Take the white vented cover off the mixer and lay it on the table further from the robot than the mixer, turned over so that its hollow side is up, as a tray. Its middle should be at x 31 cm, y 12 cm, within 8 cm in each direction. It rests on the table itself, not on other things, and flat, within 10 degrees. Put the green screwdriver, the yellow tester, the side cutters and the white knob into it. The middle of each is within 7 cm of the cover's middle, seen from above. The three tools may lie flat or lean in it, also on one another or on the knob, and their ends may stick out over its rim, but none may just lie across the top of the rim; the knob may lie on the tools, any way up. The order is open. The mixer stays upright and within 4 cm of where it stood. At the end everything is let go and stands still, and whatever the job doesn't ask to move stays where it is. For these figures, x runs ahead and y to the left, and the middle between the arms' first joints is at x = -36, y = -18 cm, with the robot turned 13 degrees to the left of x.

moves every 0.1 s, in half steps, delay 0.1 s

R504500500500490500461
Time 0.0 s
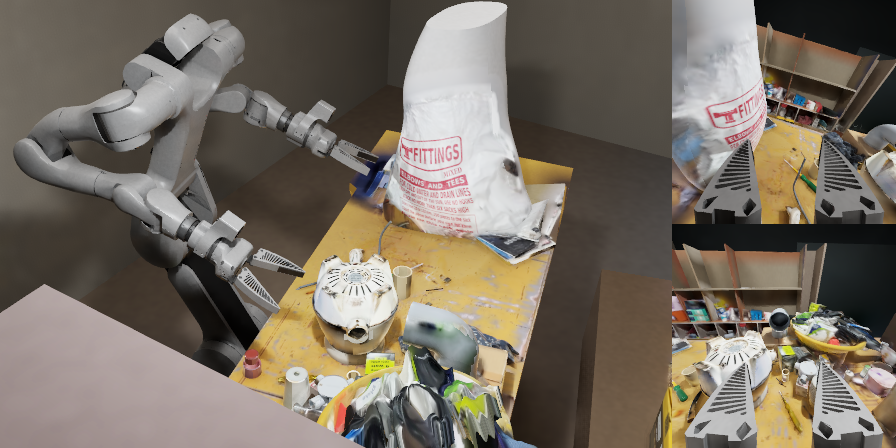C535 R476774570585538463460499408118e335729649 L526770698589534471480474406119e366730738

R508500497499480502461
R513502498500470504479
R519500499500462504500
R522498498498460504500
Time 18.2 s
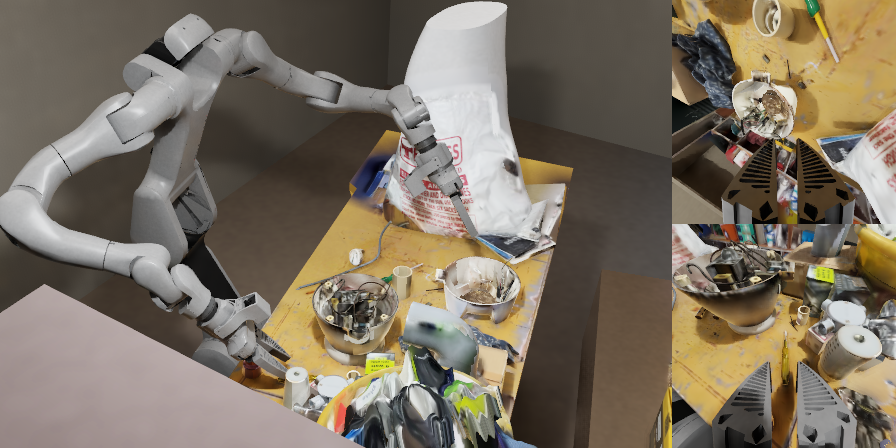C535 R474823563564576508512500401045e342730572 L589796658548580465503539592036e495729753

R505496496
R504498497
L498504499
hold
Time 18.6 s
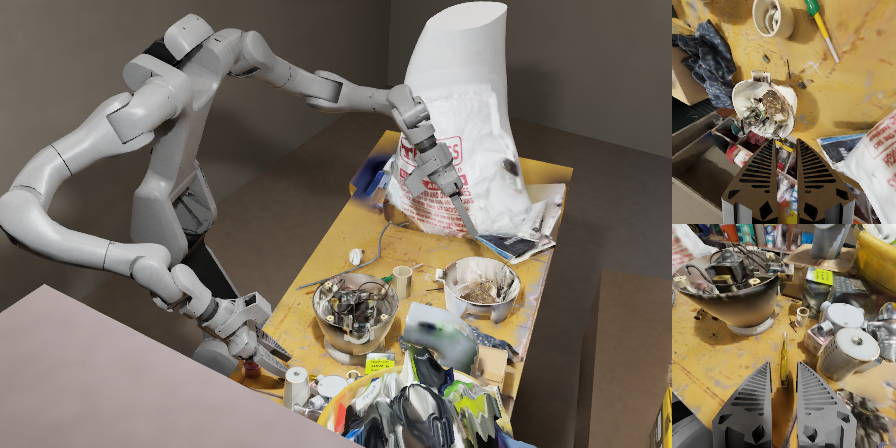C535 R474822562565576508513499401045e342730572 L589796658548580465503539592036e495729753

hold
hold
R506510501497500501500 L477508517499498502540
R511520501 L456516536498496504540
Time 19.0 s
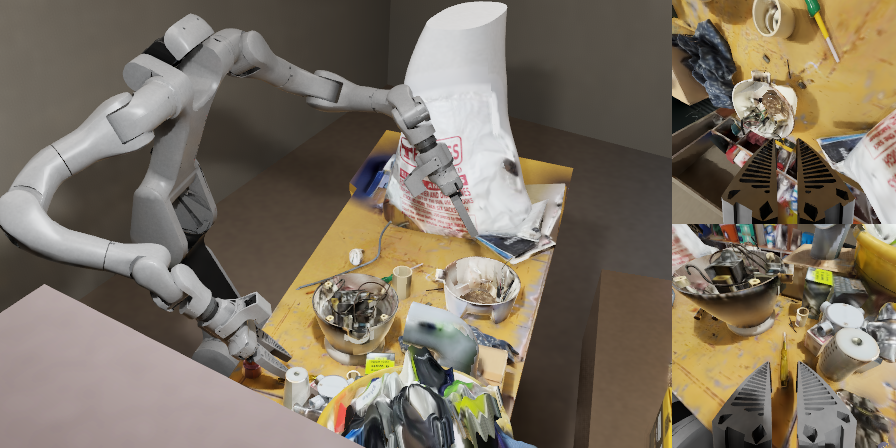C535 R475823562565576507512499401045e343731572 L589795658548580464503539592044e495729754

R513520500 L442528551501496507523
R513516498496498498500 L437534555502496510500
R513516498 L439532556503496508500e463476553
R509510500 L456526540503496506500e477472540
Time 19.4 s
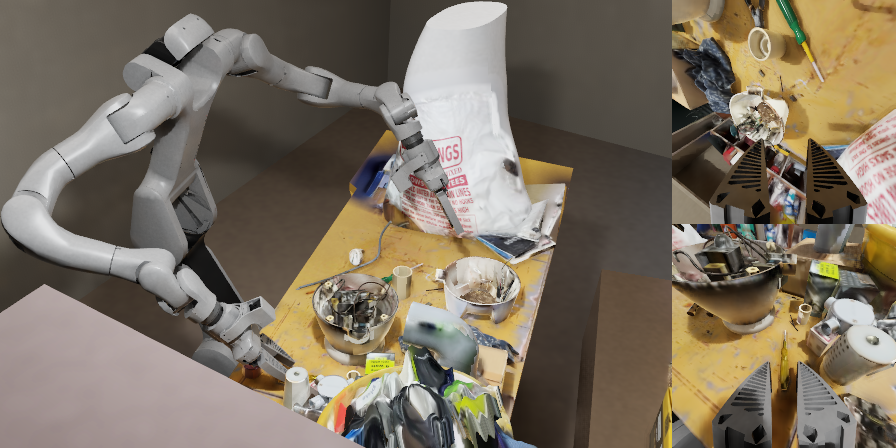C535 R476827563565576507513497401045e345732571 L579798666545581464499541591075e488729762

R508506497 L459522539502496505500
R505508498 L451520542499496506500
R505510498 L438528549500496509500
R504504500 L453526534501498507500
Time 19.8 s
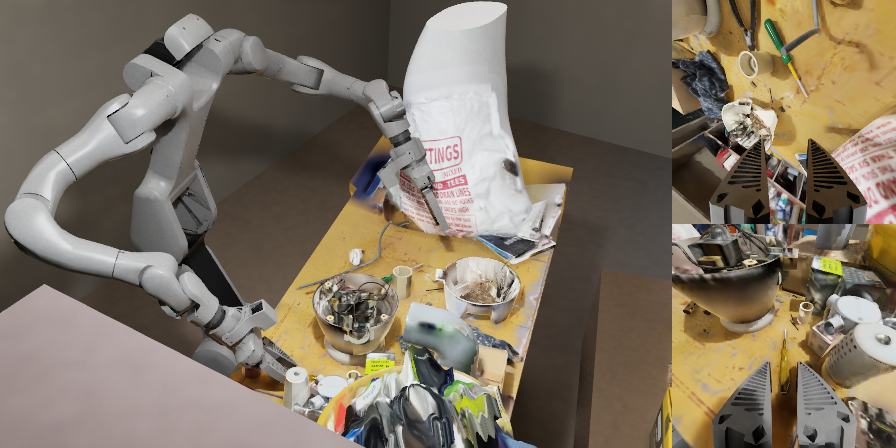C535 R478829563565576506513497401045e346733571 L570801673543583465495541591075e482724770

R503502499 L451526533501498507500e476468528
R503504499 L444522538500496509500e471460534
R503506499 L438524549502494510500
R503502499 L451524533503496508500
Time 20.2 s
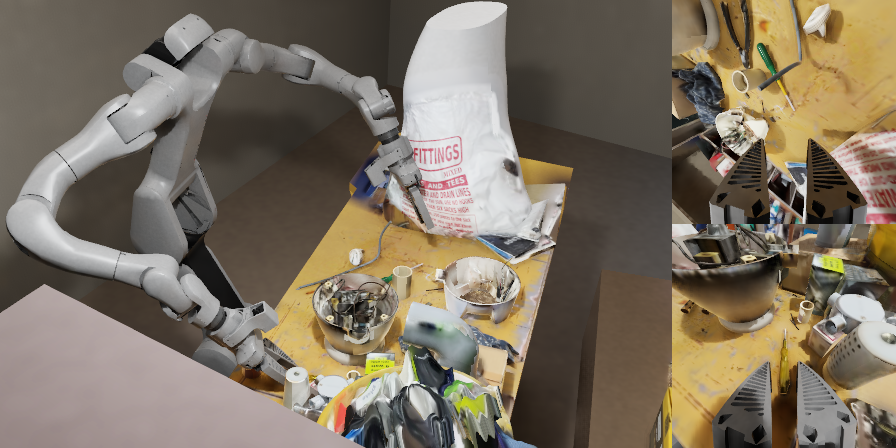C535 R478830563565576506513497401045e346734571 L561804680540585465490542590075e476718776

R502500501500500500466 L446526530502496510500
R500500500500500500466 L438520533499494511500
R500500500500500500482 L425530540499494515500e449502525
L439532529501498512500e459524514
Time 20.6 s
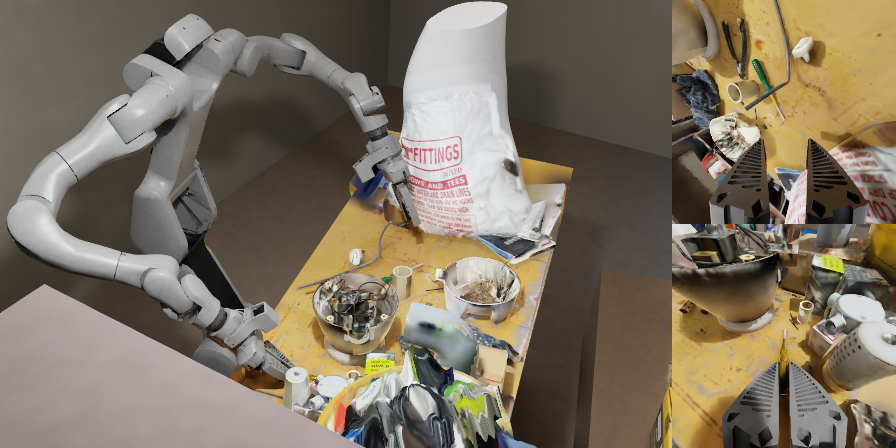C535 R478830563565576506513497401015e347734571 L552806686537586466484542589075e471713781

L428536521501496516500
L425524522500492518500
L417524524499490520500
L440522520500494513500
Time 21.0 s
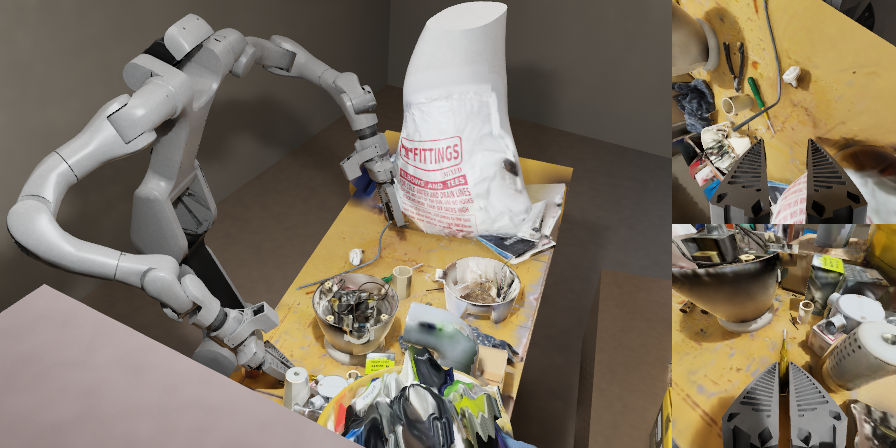C535 R478830563565576506513497401015e347734571 L540809690530589466477542588075e463715784

R496486500500500500485 L436518505499492520500
R489472499500500500485 L428510491498488526500
R484474505502500501486 L438504490498488521500e506484501
R473466508 L443498479497488523500e517476498
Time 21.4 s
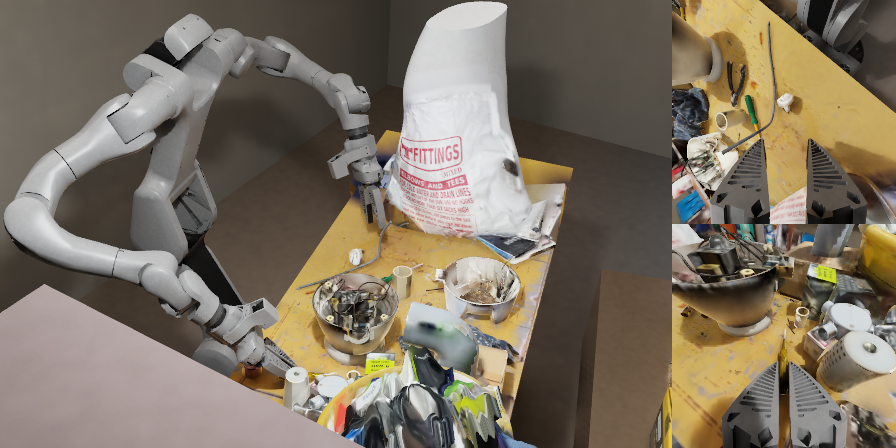C535 R478826561566575505513495401014e345732571 L527812690520592465465540585075e460716785

R472454506 L443500475499488524500
R470460509 L456496477499488520500
R472472510 L474506480498492512500
R477478509 L484518483498494508500e523490491
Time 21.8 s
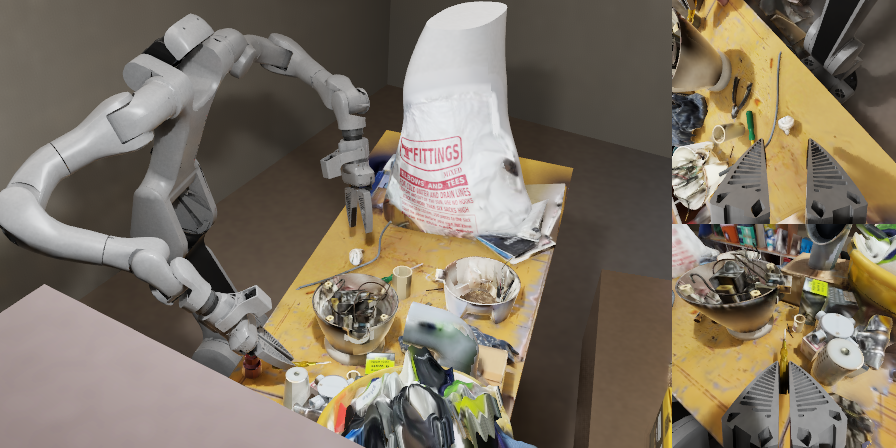C535 R475817561566575505513495401014e341729572 L517812685508593464452535581075e463714784

R482482509 L492518485499496506500e523488491
R486486506 L497514492
R488488505 L502510492499498502500
R488492505 L499510493
